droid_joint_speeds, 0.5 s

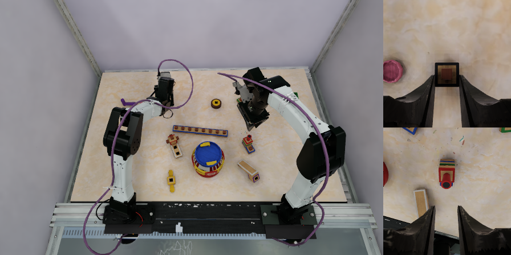R joints 22 100 92 -69 -1 -4, 313 -181 153, 17 11 -98, 43 -90 -2, 30. L joints -18 122 81 0 -22 -11, 531 197 41, 78 14 -61, 11 -99 -9, 30. Camera -157 25 959, 50 4 -87, 1 -100 -4

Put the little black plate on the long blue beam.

[0.00, 0.00, 0.00, 0.00, 0.00, 0.00, 0.69, 0.07, -0.13, -0.09, -0.24, 1.02, 0.95, 0.81]
